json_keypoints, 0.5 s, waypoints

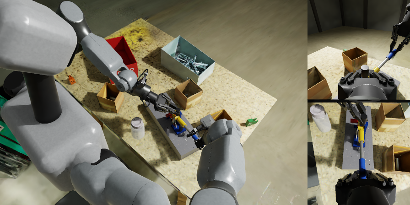R 422 -287 161, 23 33 -92, 96 -24 15, 19. L 469 -121 174, 44 -78 -44, -87 -49 0, 22. Camera -48 -480 1045, 43 44 -79, 71 -70 0
{"right": {"points": [394.7, -326.9, 271.1, 402.9, -282.4, 158.3, 440.6, -291.7, 164.2]}, "left": {"points": [416.8, -26.9, 227.8, 451.2, -130.9, 174.4, 487.8, -110.3, 174.4]}}

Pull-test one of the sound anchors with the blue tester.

{"right": {"points": [402.3, -300.1, 305.2, 415.3, -275.6, 188.1, 434.6, -279.8, 191.0]}, "left": {"points": [416.1, -26.5, 226.3, 459.8, -125.0, 172.4, 477.2, -115.2, 172.4]}}
